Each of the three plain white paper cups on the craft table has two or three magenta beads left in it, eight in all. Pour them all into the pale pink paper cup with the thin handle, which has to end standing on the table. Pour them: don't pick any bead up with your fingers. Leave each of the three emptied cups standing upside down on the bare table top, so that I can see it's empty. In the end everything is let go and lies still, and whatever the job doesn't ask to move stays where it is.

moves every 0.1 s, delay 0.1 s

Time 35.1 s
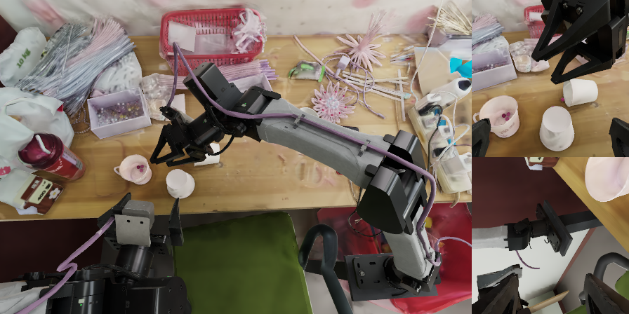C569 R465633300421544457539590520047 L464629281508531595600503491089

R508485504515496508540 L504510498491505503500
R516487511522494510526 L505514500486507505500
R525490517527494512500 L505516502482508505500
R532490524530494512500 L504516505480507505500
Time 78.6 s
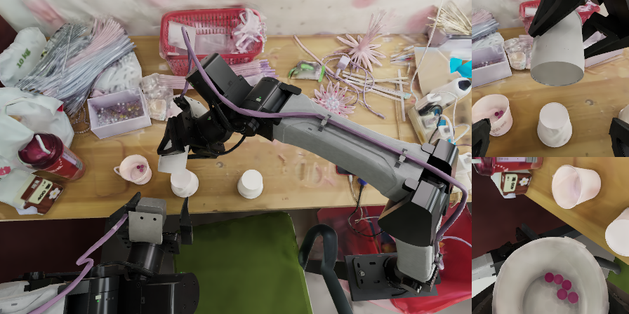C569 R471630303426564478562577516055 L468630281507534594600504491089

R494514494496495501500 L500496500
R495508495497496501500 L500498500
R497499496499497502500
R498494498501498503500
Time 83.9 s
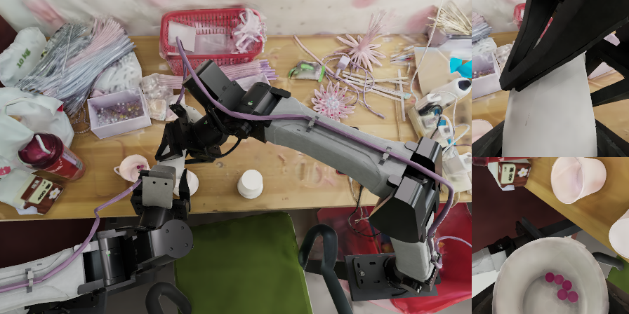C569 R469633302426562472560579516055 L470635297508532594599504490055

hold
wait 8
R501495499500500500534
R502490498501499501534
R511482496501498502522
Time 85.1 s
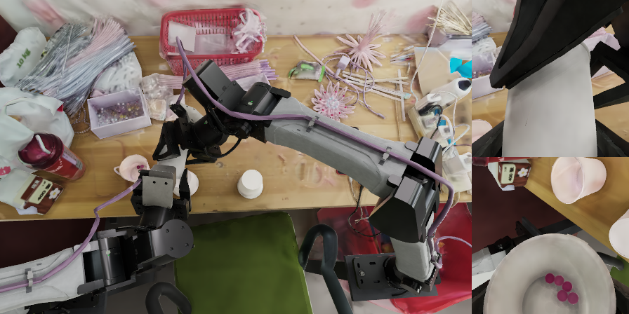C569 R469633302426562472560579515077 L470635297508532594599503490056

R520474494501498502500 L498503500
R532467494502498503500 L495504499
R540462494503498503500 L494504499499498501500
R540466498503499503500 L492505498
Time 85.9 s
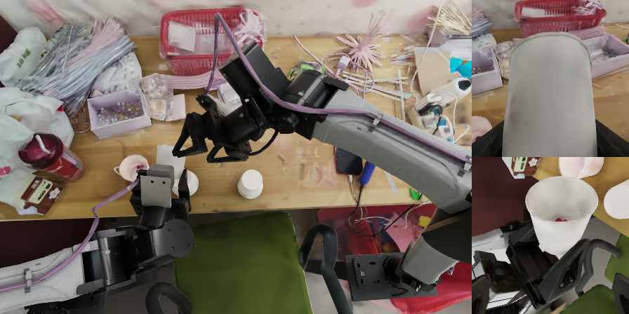C569 R486620298425560473558580516088 L469636297507534594600499493056

R546491481501499500500 L452521489494489503500
R544492481 L448522489494488504500
R535497486500499499500 L446525488492488506500
R527504490499499499500 L446527487491489507500
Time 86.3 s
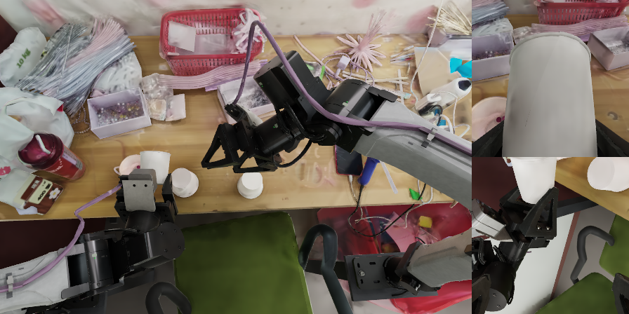C569 R499618292425561473558580516088 L459640294500540592600498501056

R519509494 L452526487491491507500
R514510495 L459526488486494507500
R509504497 L465525490481496506500
R507499498 L473521494477497504500
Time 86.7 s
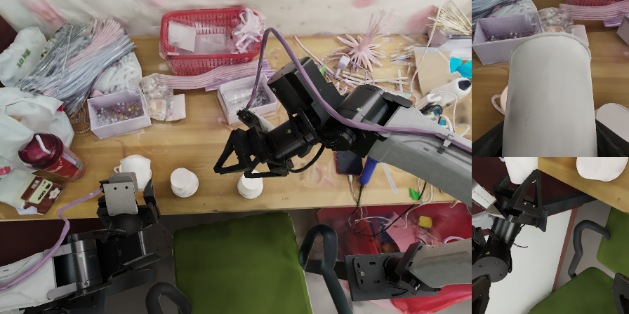C569 R503619291426561472560579515088 L448645292492548587600500509056

R507499498 L481517496475499503500
R507499498 L489511498475500501500
R506499498 L493506499477501501500
R504500499 L493506497478502502500
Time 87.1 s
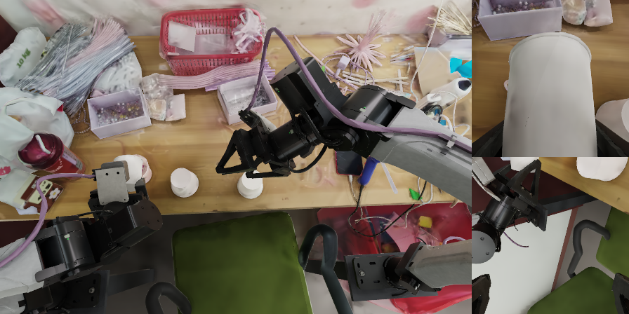C569 R504619290426561472559579516088 L444648294490565575599499514056

R502501499 L493507495479504503500
R501502499 L493509493479504504500
L493509492480504504500
L493508493480504504500
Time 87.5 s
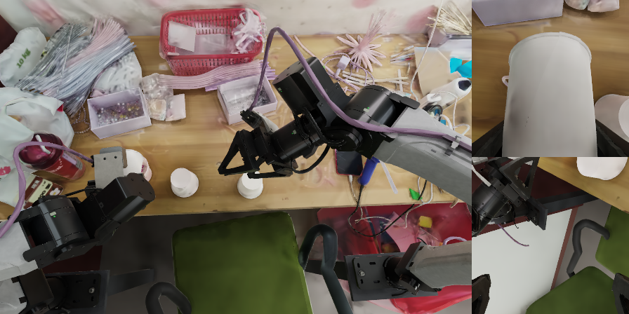C569 R505619290426561472559579516088 L444647296492577563599498515056

L493507493480504503500
L492505494479504503500
L493504493479504503500
L493504492478504503500
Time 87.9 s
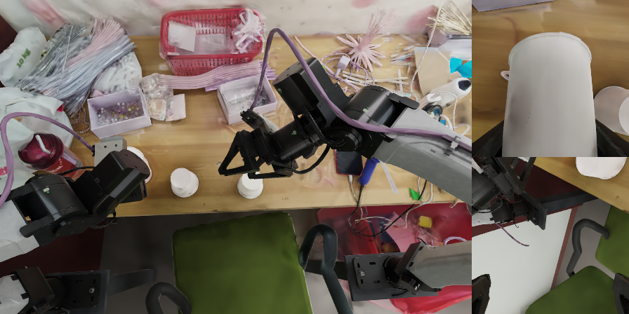C569 R505619290426561472559579516088 L443647297494586550599498515056

L493505489477504503500
L491505487474504502500
L490504486473505502500
L490502487471504501500
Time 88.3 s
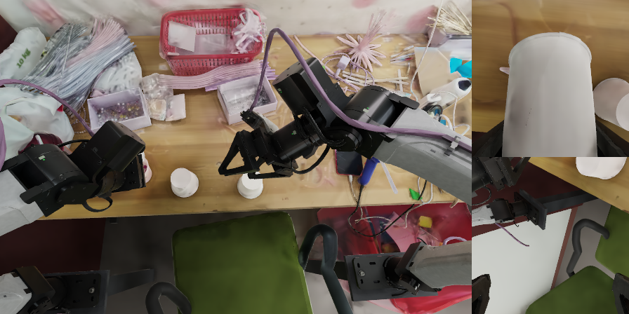C569 R505619290426561472559579516088 L443646299496594534599499515056

L491500488469504500500
L494498492470500499500
L496497495471497497500
L502497493474492496500
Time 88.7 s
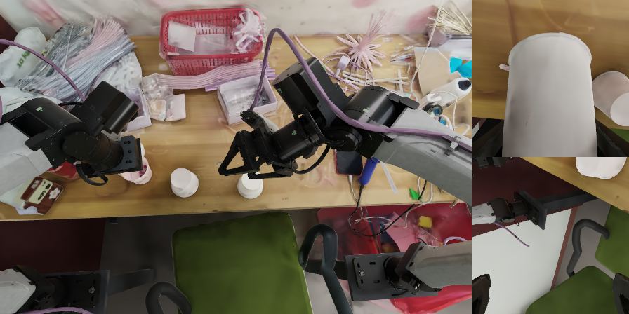C569 R505619290426561472559579516088 L443644303500599513599498517056

L506498490476488494500
L510499485478484494500
L513499483479480493500
L514499483480477493500
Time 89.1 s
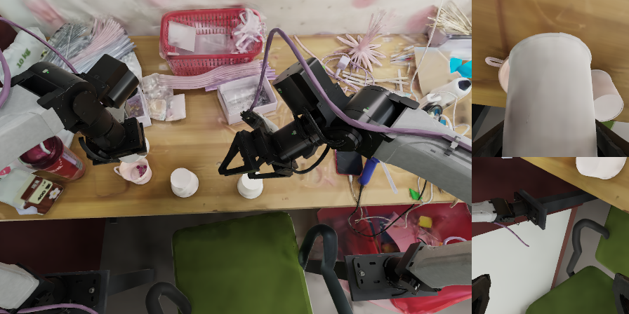C569 R505619290426561472559579516088 L446642307508600498596493528056

L515499485481476493500
L516499487481476493500
L517499489482476493500
L519504499481476494500
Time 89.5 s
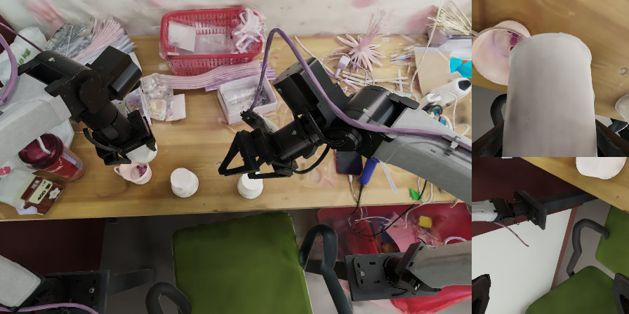C569 R505619290426561472559579516088 L452641307519598490587488549056

L520510507480476494500
L519516517481478494500
L517520520482479495500
L517518522484481495500
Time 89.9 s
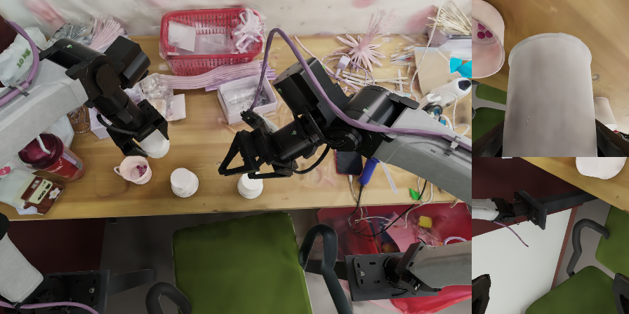C569 R505619290426561472559579516088 L459644314529594484573489567056

L521516523487482495500
L524516523488482494500
L525517522489482494500
L519515514490486495500
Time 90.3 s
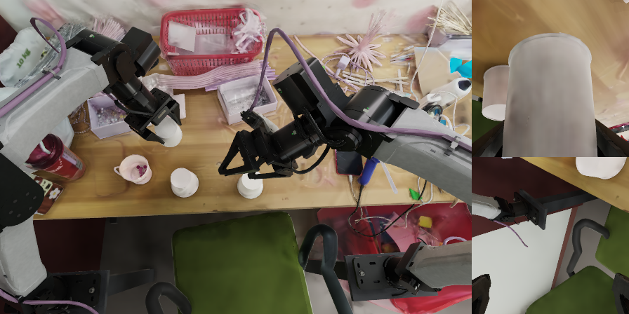C569 R505619290426561472559579516088 L466649325538591484560489580056

L524517506489486495500
L531518498489486495500
L536520497489487495500
L529517494490491496500
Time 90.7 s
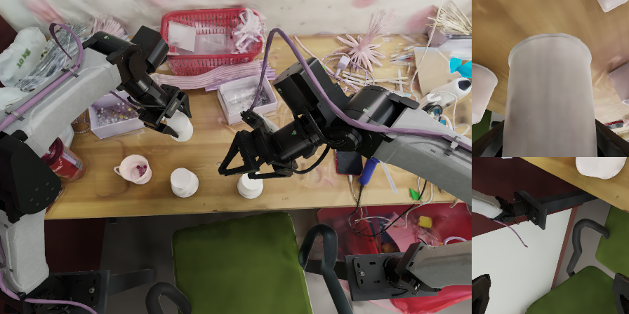C569 R505619290426561472559579516088 L472653331545588486547490588056

L525519489489493497500
L520517488490494498500
L518517486490495499500
L515520485490496500500
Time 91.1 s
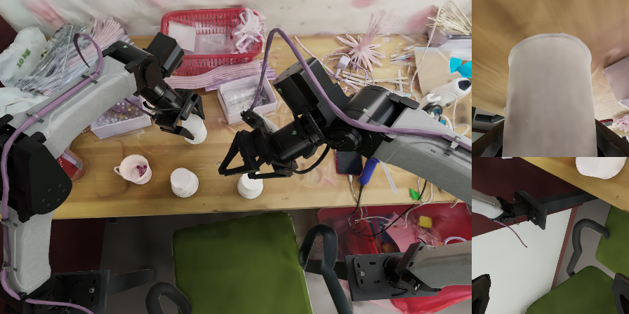C569 R505619290426561472559579516088 L480656331550586487541490591056

L513522482489498501500
L510522482489498501500
L505520483490498501500
L503520483490499502500
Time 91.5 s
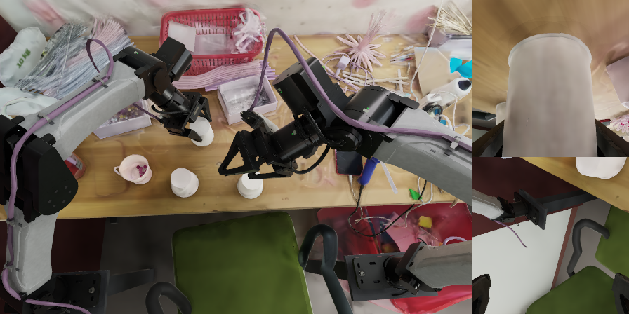C569 R505619290426561472559579516088 L485658330551585486538492592056

L502519483490499502500
L503519482490500502500
L503520481490500502500
L501519482490500502500
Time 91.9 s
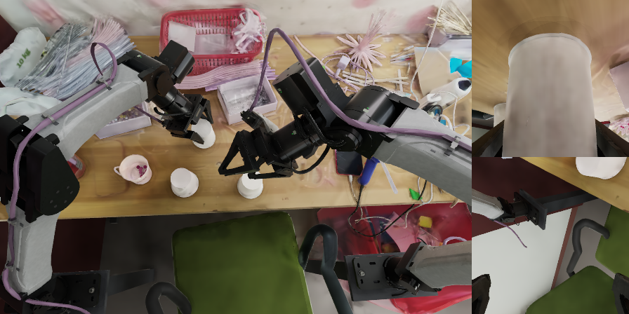C569 R505619290426561472559579516088 L486659330551585486537493593056

L500518482491500502500
L499516484491500502500
L498515484491500502500
L499513484492500502500
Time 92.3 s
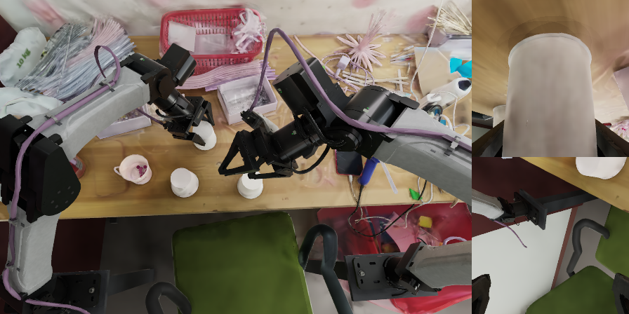C569 R505619290426561472559579516088 L486661329551585485537494593056

L499513484492501502500
L499512486492501502500
L499508490494501502500
L498504493496500501500
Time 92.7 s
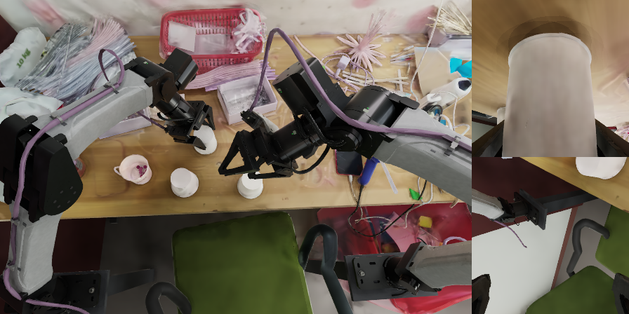C569 R505619290426561472559579516088 L487664326551584481537499593056

L498499497
L499496499
L499496500
L499496500
